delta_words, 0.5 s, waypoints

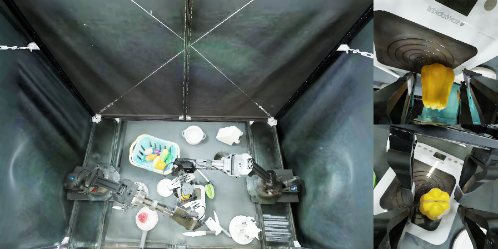R 15 1187 156, 18 81 -56, -91 -8 -41, 68. L 25 1188 134, -10 84 54, -90 16 -42, 68. Camera 1242, 2 90 44, 100 -3 0

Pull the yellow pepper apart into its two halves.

R right 1 tipaway 0 close 66 L left 1 tipaway 0 close 67
